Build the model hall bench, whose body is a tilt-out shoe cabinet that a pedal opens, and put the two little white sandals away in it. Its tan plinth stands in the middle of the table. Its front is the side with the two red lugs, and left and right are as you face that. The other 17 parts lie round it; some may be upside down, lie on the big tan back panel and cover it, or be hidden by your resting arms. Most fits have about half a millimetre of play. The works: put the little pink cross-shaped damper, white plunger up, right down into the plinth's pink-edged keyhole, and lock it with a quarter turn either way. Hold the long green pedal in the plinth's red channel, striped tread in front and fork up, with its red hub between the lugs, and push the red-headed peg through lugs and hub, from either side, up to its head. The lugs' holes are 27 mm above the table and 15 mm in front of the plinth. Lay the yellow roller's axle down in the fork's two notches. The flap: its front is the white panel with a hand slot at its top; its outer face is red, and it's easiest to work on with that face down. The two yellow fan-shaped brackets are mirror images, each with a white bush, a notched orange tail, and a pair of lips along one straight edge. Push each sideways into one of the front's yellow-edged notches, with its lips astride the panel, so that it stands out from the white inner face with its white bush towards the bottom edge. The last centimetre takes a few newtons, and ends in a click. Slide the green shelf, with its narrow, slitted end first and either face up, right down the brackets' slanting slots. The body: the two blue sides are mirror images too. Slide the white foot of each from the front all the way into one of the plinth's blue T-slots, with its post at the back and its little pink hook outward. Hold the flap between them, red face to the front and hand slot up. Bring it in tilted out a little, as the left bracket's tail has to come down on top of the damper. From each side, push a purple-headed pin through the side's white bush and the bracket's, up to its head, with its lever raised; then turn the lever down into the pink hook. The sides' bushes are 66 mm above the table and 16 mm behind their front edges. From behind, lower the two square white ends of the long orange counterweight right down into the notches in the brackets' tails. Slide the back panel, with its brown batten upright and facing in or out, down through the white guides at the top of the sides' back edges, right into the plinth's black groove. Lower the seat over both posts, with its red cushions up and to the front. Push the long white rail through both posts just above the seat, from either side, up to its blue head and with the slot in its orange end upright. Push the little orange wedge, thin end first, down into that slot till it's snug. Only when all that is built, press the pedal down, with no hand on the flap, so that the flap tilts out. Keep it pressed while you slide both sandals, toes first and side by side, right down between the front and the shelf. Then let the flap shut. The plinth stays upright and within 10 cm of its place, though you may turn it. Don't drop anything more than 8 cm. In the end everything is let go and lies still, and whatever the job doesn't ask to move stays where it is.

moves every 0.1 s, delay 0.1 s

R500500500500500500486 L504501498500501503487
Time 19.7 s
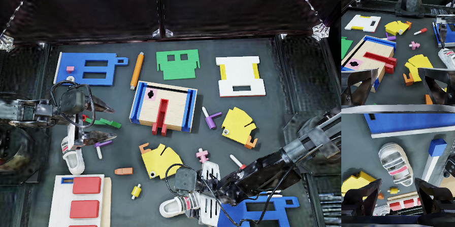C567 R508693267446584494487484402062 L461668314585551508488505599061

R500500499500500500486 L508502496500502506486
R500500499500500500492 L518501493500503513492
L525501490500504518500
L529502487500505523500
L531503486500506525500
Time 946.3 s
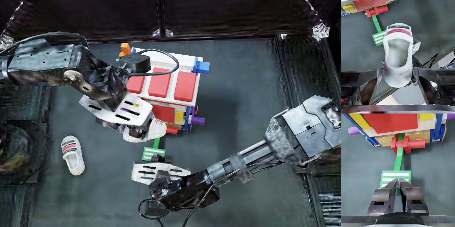C567 R487696298480578560595530492000 L479640296527595485415531543045

R497484500500500504500 L503499500
R497484500500500503500 L503499500
R498484500500500503500 L503499500
R498484500500500503500 L502499500
R497484500500500503500 L501498500
R497484500500500503500
R497485500499500503500
R497484500499500504500
R496484500499500504500
R496484500500499504500
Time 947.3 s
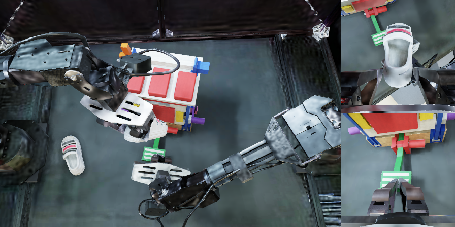C567 R487696298480578560595530492000 L480640296528595485416532543045

R497484500500500503500
R498484500500500503500
R498484500499500503500
R497484500500500503500
R496484500500500504500
R498487501500500503500
R498490502500500503500
R498495502500500503500
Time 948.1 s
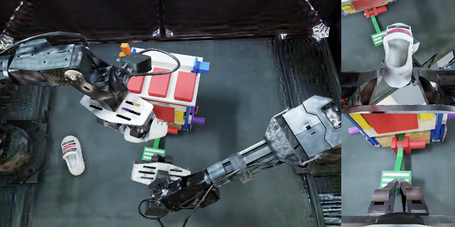C567 R487696298480578560595531492000 L480639296528595485416532543045

R498499502501500503500
R500503501
R500502501
R500503501
R501504500
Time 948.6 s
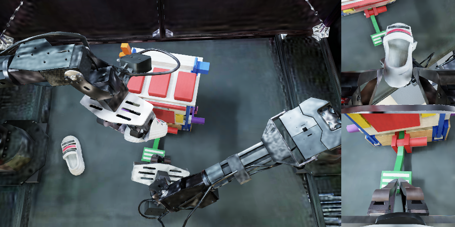C567 R486699298479577561594532493000 L480639296528595485416532543045

R502505500
R501504501
hold
R501500501
R501499502
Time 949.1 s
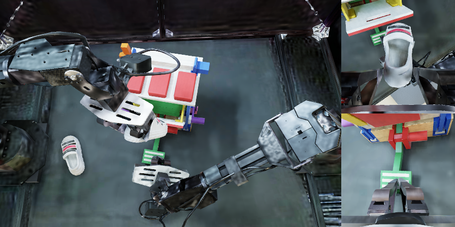C567 R486704298478577560594532493000 L480639296528595485416532543045

R501499501
R501497501
R500496501
R500494500
R499492499499500502500
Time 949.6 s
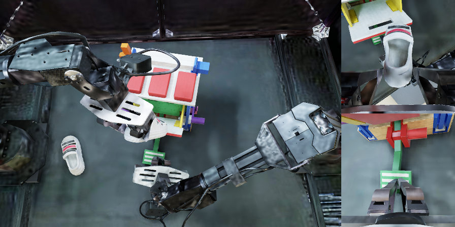C567 R486706298479577560595532493000 L480639296528595485416532543045

R499490499
R498490499499500503500
R499490500
R499489500
R499489500
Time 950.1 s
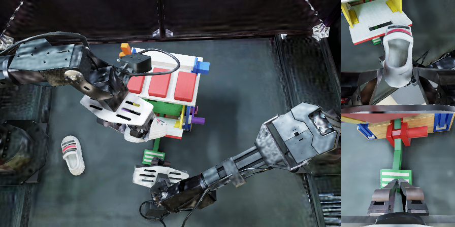C567 R486706298478577560594532493000 L480639296528595485416532543045

R499489501
R500489500
R500489500
R499489499
R499489500
R499489500
R499489500
R499489500
R499488500
R499488500
R499489500
R499489500
R499489500
R499488500
R499489500
R499489500
R499491500
R499493500
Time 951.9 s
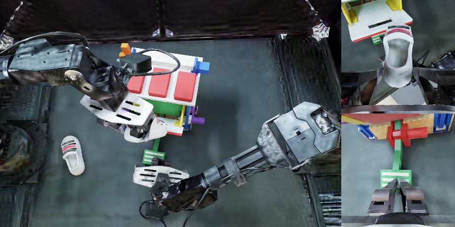C567 R486705298478577560594533493000 L480639296528595485416532543045

R499495501
R499495501
R499497500
R498500499
R498502500
R498504499
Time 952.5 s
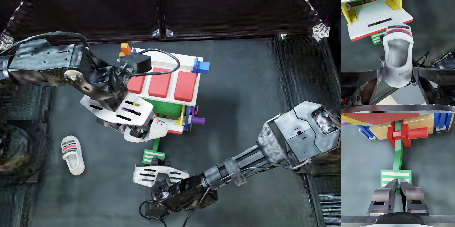C567 R486705298477577560594534492000 L480639296528595485416532543045

R500504501
R501504500
R501504500
R501503500
R501504501
R502504501
R501503501
R501503500
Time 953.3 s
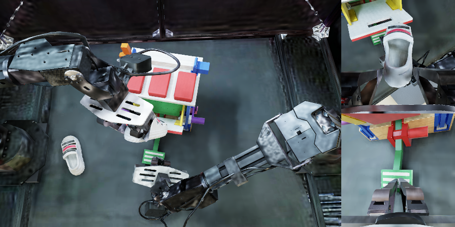C567 R485705298476577559594534492000 L480639296528595485416532543045

R501504500
R501503501
R501503500
R501503500
R501502500
R500502500
R501502500
R501503500
R501503500
R501503501
R500503500
R501503501
R501502500
R500502501
R501503501
R501502500
R501503500
R501502500
R501502500
R500506500500500499500
R501509500
R501512499
R500512500500500498500
R501512500
R500506500
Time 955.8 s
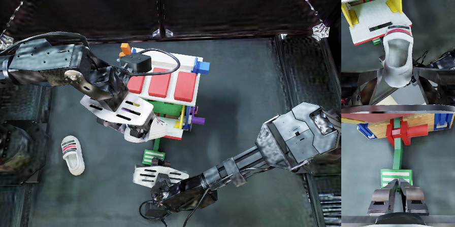C567 R485707298477577559594534493000 L480639296528595485416532543045

R501504500
R501505499
R501505499
R501505500
R501505500
R501506499
R501505500
R501504500
R501505499
R501504500
R500504501
R500505500
R501504500
R500503499
R501504500
R501505500 L501502503500500499490
R500505500 L502504506499500498490
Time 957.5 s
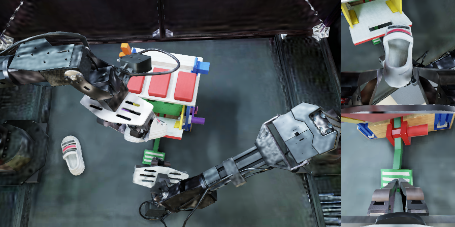C567 R485707298477577560594534493000 L480639296528595485416532543045

R501505500 L505516513500499499490
R501504501 L507528520
R501504501 L508532522502498501490
R501504500 L513533520502494506490
R501504500 L516530516503492509490
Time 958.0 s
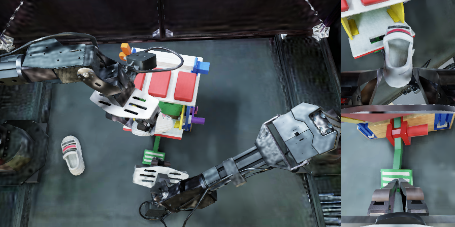C567 R485707298477577560594534493000 L483647302529595486415532542045

R501504500 L514522511502493508490
R501504500 L513516508502493508490
R500504500 L512512506502494507490
R501505500 L511512505502494507490
R501505500 L509509503502495506490
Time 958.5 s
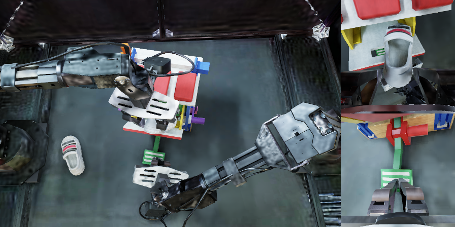C567 R485707298477577560594534493000 L488657306518598491408520534045

R501504500 L506506501501497504490
R502505500 L504505501501497503490
R501505500 L503504501501498503490
R501504500 L504505502501498503490
R502505500 L501504502
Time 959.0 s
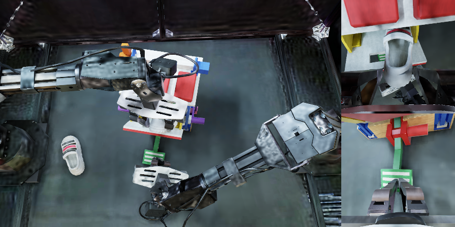C567 R485707298477577560594534493000 L491661308511599493405513530045

R501504500 L499504503501498501490
R501504500 L498502503
R501505501 L497503502
R501504500 L497502501
R501504500 L497503501
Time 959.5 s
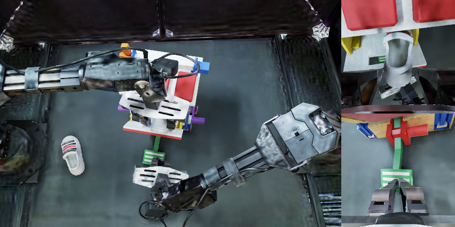C567 R485707298477577560594534493000 L491661309511599494405512529045

R501504500 L497502501
R501505499 L497502501
R501505500 L497502501
R501504500 L497502500
R501505500 L497502501
R501504501 L498501501
R502505500 L498500500
R501504500 L498501501
R501504500 L498501501
R501504500 L498500501
R502505500 L498500501
R501505500 L498501501
R501504500 L498501501
R501504500 L498500501
R501505500 L498501501
R501505501 L498501501
R501505500 L498501501
R501504501 L498501501
R501504500 L498501501
R501505500 L498501500
R501504500 L498501501
R501504500 L498501501
R501504500 L499502502500498502490
R501505500 L501502503499497502490
R501504500 L504508506500496504490
R501504500 L508511510501495505490
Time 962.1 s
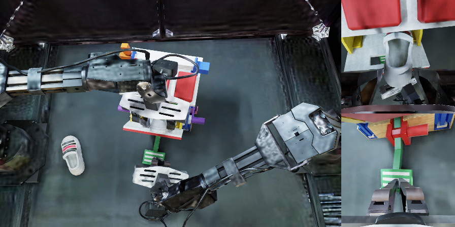C567 R485707298477577560594534493000 L491663309508600494404509527045

R501504500 L506509508501496504490
R501504500 L505508506501496504490
R501504500 L504508505501496503490
R501504500 L505505505501497502490
R501505500 L504504504501498502490
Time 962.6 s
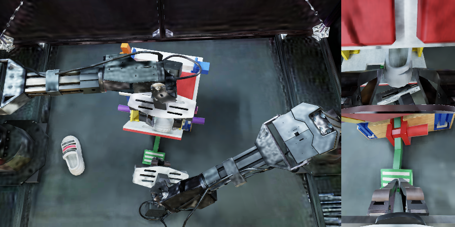C567 R485707298477577560594534493000 L493668311502600496402503522045

R501504500 L504505503501498502490
R501505500 L504504503500497502490
R501504501 L502503502
R501504501 L502502502500498502490
R501505501 L501502500
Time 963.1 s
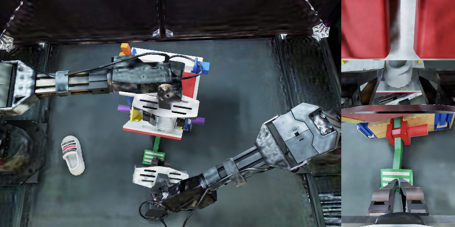C567 R485707298477577560594534493000 L494670313499600497402499519045

R501504500 L499502498
R501504500 L499501498
R501504500 L498501498
R501504500 L498501498
R501504500 L498501498
R502505500 L498501498
R501504500 L498501498
R501504500 L498501498
R501505500 L498501498
R501504500 L498500498
R501504500 L498500499
R501505501 L498500498
R501504500 L498500499
R501504500 L498500498
R501505500 L498500498
R501504500 L498500498
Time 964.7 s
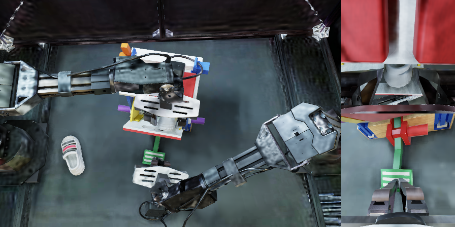C567 R485707298477577560594534493000 L495671314498600497402499517045

R501504501 L498500498
R501504500 L499499498
R501504501 L498500498
R501504500 L498500498
R501505500 L498499499
R501504500 L499499498
R501504500
R501504500
R501504500 L498500498
R502505500 L498500498
R501505500 L500498499500501500490
R501505500 L501498499
R502505500 L500502501
R501504500 L499504502
R501505501 L499505503499501501490
R501504500 L499506503
R501504500 L499505504
R501505500 L499505502
R501504500 L499504502
R501504501 L499504502
R501505500 L499505501
R501504500 L500504501
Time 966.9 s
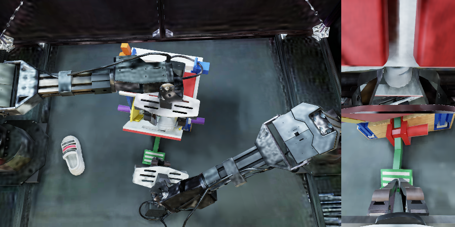C567 R485707298477577560594534493000 L495672314498600496402499518045

R501503501 L499504501
R501504499 L499504501
R501505500 L499503501
R501504500 L499504501
R501504501 L499504501
R501504501 L500503501
R501505500 L499503502
R501504501 L499503502
R502505500 L499503501
R501504500 L499503502
R501504500 L499502501
R501504500 L500501502
R501504500 L499501502501499500514
R501504500 L499500501501500500511
R501504500 L499500501500500501509
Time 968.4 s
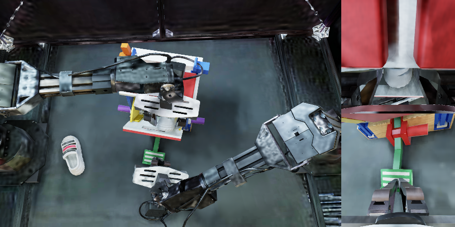C567 R485707298477577560594534493000 L494673314497600496402498518050

R501504500 L500497501
R501505500 L501496501
R501504500 L502494502
R501504501 L502494501
R501504500 L503494501
R501504500 L502494502
R501504500 L502494502
R501505500 L502494502
R501504500 L502494501
R501504500 L502494502
R501504500 L502494502
R502505500 L502495502
R501505500 L502494502
R501505500 L502494501
R501504501 L502494502
R501504500 L502495501
R501504501 L502494501
R501505501 L502494502
R501505500 L502494502
R501504500 L502494501
R501504500 L502494501
R501504500 L502494502
R501504499 L502494501
R501505500 L503494502
R501504500 L503488500501500496500
R501504500 L504483496501500495500
R501504500 L500479493500502494500
R501504500 L496475489499504494500
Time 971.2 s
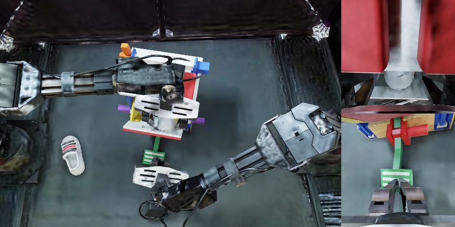C567 R485707298477577560594534493000 L494673314496600496402497519055

R501505500 L491468486499507490500
R501505500 L488465483498509487500
R501504500 L483460482497511483500
R501505501 L479458482497513481500
R501504500 L470461480497509483500
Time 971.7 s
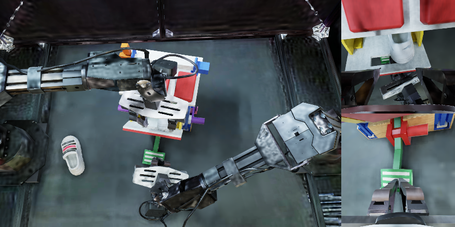C567 R485707298477577560594534493000 L489662308511599492405513530055

R501504500 L463466477497505486500
R501504500 L449486472499494498500
R501504499 L438503469501485509500
R501504500 L432525468506478519500
R501504500 L430536470511476523500
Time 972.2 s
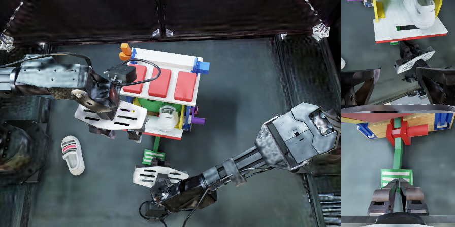C567 R485707298477577560594534493000 L469655297516598492404517521055

R501504500 L432545474518477524500
R501504500 L435548477523478524500
R501504501 L442549480529482520500
R501504500 L448549483534485517500
R501504500 L455548488537489513500
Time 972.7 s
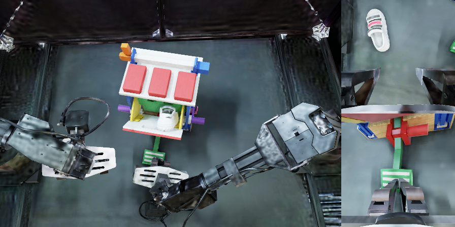C567 R485707298477577560594534493000 L442674285480596521403484482055

R501504500 L460546492539491509500
R502505500 L474541496538494505500
R501505499 L487536498536497502500
R501504500 L497526501527499500500
R501504500 L503517502518500499500
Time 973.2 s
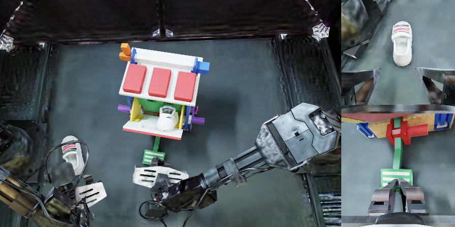C567 R485707298477577560594534493000 L429693281465569563408489461055

R501505500 L503508503510500499500
R501505500 L501502503505500500500
R501504499 L500500502
R501504500
R501504501
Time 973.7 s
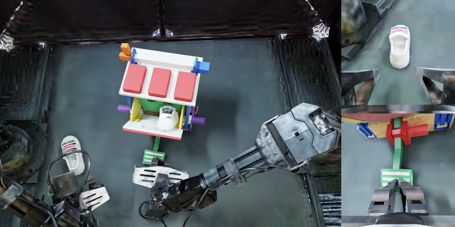C567 R485707298477577560594534493000 L430696282465562570409493460055

R501505500
R501504500
R501504500
R501504500
R501504501
R501505499
R501504501
R501505499
R501504499
R501504501
R501504500
R501504501
R501505500
R501505500
R501505500
R501504500
R501504500
R501504500 L500503504500499500506
R501505500 L500506506500499500506
R501504500 L498511511
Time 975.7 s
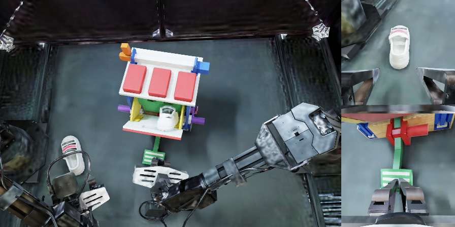C567 R485707298477577560594534493000 L430696282465561571408494460058

R501505501 L495515515
R501504500 L492517518
R501504500 L492517519
R501505500 L491515520
R501504500 L492513519
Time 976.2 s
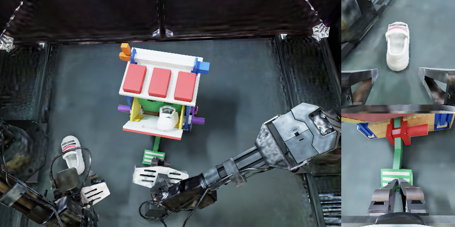C567 R485707298477577560594534493000 L429702286466562571408494461060

R501504500 L493511516
R501504500 L492509514
R501504500 L493507513
R501504500 L493507512
R501504500 L494506512
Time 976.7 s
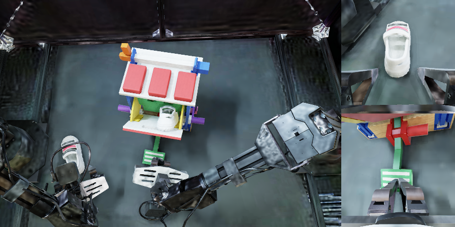C567 R485707298477577560594534493000 L427706291466562571408495461060

R501504500 L494506511
R501504500 L494505511
R501504500 L494503508
R501504500 L495502506
R501504500 L496501505
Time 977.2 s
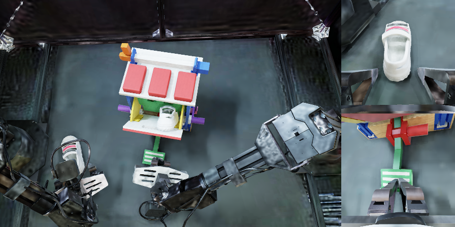C567 R485707298477577560594534493000 L426707292466562571408495461060

R501505500 L496501505
R501504500 L496501505
R501504500 L496501505
R501505500 L496502505
R502505500 L496501505
R501504500 L497501504
R501504500 L497501504
R501504500 L497501504
R501504500 L497501504
R501504500 L497501504
R501504500 L497501503
R501504500 L497501502
R501505500 L497500503
R501504500 L498500502
R501504500 L499500502
R501504501 L498500502
R501505500 L498500502
R501505500 L498500503
R501505500 L499500502
R502505500 L498501502
R501504500 L498500502
R502505500 L498500502
R501504500 L499500502
R501504500 L498500502
R501505501 L498500502500500501460
R501504500 L498500502500500501460
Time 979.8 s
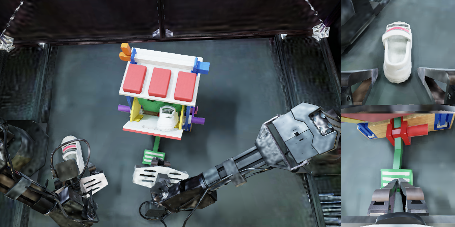C567 R485707298477577560594534493000 L425708293465561571409494460054

R501505500 L498500502500500501460
R501505500 L498500502501500501460
R501504499 L498500502501500501460
R501505500 L499500502500500500460
R501505501 L499500502
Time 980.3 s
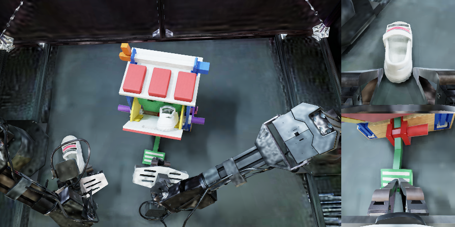C567 R485707298477577560594534493000 L425708293465561571409494460044

R501505500 L499500502
R501504500 L498500502
R501504501 L499500502
R501505501
R501504500 L499500501
R501504500
R501504501
R501504500
R500504500 L499500502
R501505500
R501504500
R501505500 L499494502
R501504500 L498489504
R502505500 L496478503497501502490
R501504500 L493469503494502503490
R501504501 L487465503487504503490
R501504501 L483464503481505502490
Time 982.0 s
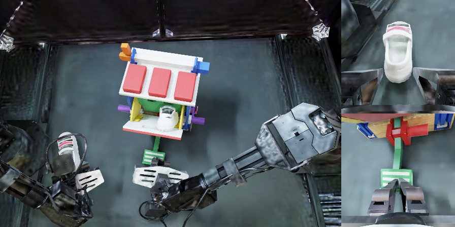C567 R485707298477577560594534493000 L423700294465564568408490463044

R501504500 L484465503477505499490
R501504500 L486467504476505496490
R501504500 L491467504474505492490
R501505500 L496468503474504489490
R502505500 L505462502473504484490
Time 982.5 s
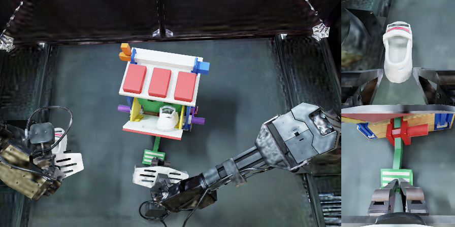C567 R485707298477577560594534493000 L418685295476587544404484477044

R501504501 L513456502472505481490
R501504500 L524448505474508477490
R501505501 L534441506476510474490
R501504500 L548438509482514475490
R501504501 L559437511487517476490
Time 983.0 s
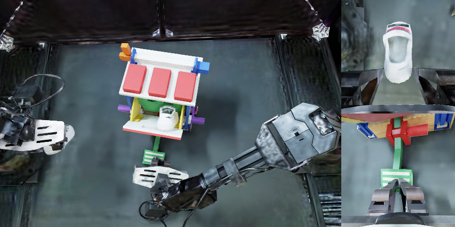C567 R485707298477577560594534493000 L423667298504599510401505491044

R501504500 L571447514492522480490
R501504500 L579457515495525484490
R501504500 L580476515497526488490
R501504500 L577490515498525491490
R501504500 L559499511499519494490
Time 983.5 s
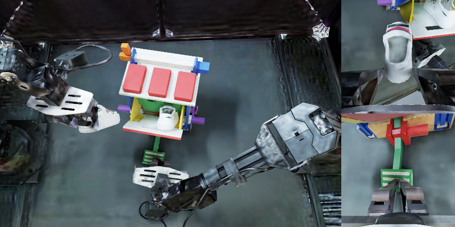C567 R485707298477577560594534493000 L453649305529595490409531528044

R502505500 L543502507499513495490
R501504500 L525499502499507496490
R501505500 L514496500499503497490
R501504500 L510493500499501497490
R502505500 L509493501
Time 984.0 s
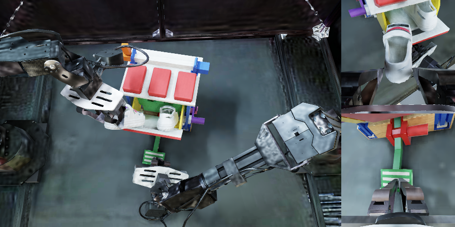C567 R485707298477577560594534493000 L464652308528595483415533541044

R501504500 L508492501500500497490
R501504501 L508492501501500497490
R501504501 L508493501501500497490
R502505500 L509492500500501497490
R502505500 L509492499500501497490
R501504501 L509492500500500496490
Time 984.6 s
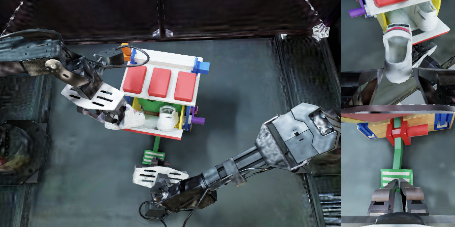C567 R485707298477577560594534493000 L464652308528595483415532541044

R501504500 L508493500500500497490
R502505500 L508493500500500497490
R502505500 L507493500
R501505500 L507493500500500497490
R501505501 L507492500500500497490
R502505500 L507493500
R501503500 L508493500500501497490
R501504501 L508492500500501497490
R501504501 L508493501500500497490
R501504500 L508493500500500497490
R501505500 L508493500500500496490
R501505500 L508493500500500497490
R501504500 L508492500500501497490
R501505501 L507492501500500497490
R501505500 L508493500500500497490
R501504501 L508493500500500497490
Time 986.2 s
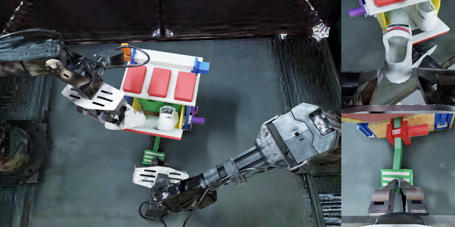C567 R485707298477577560594534493000 L464652308528595483415532541044

R502505500 L508493500500500497490
R501504500 L515491501501499496490
R501504500 L521490502502498497490
R501504500 L526498504502495502490
R501504500 L525506504503494506490
R501505501 L520506503502495505490
R501504501 L518504503502496504490
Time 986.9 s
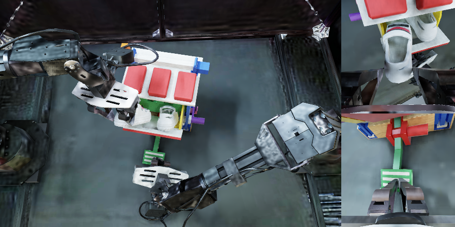C567 R485707298477577560594534493000 L469654310522597487410526535044

R501505500 L517503503502496503490
R501504500 L516502502502497503490
R501504500 L514501501502498501490
R501504501 L513499501501498500490
R501504500 L512499501501498500490
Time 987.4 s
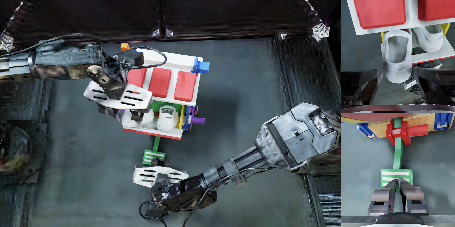C567 R485707298477577560594534493000 L473659312514598490406517529044

R501505500 L512499501501499500490
R501505500 L511497500
R501504501 L509497500501500499490
R501505500 L506496500
R501505501 L506495499
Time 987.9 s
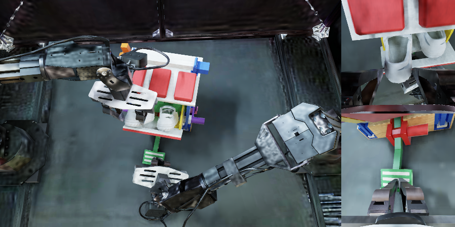C567 R485707298477577560594534493000 L474661313511599491405513527044

R501505500 L507494499
R501505501 L507494499
R501504500 L507493498500500497490
R501504500 L507494498
R501504500 L507493499
R501504500 L507494498
R501504501 L507495498
R501505499 L507494498
R501505500 L507494499
R501504500 L507494498
R501505500 L507494498
R501504500 L507494498
R501504501 L507494498
R501504500 L507493498
R502505500 L507494498
R501504500 L507494498
R501504500 L507494498
R502505500 L507494499
R501504500 L507494499
R502505500 L507494498
R501504500 L507494498
R501504500 L507494498
R501504501 L507494498
R501504500 L507494498
R501505501 L506495499
R502506501 L505496499
R501505500 L503498499
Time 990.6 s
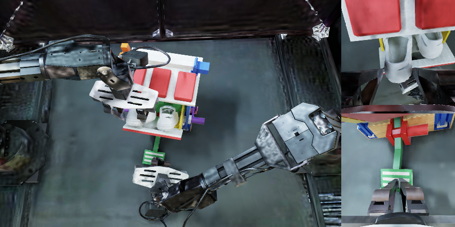C567 R485707298477577560594534493000 L475660313512599491405514527044

R501504500 L502498498
R501504500
R501504500 L502498499
R501504500 L503501498
R501504499 L506502498501499500490
R501505500 L507508503501497503490
R501505500 L508513507501495505490
R501504500 L508515509502495506490
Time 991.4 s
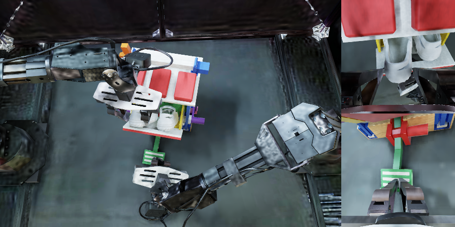C567 R485707298477577560594534493000 L477662313510599492404512525044

R501504500 L508514509502495506490
R501504500 L507511509502496505490
R501504501 L505509508501496504490
R501504501 L503505507501497502490
R501505501 L502503508
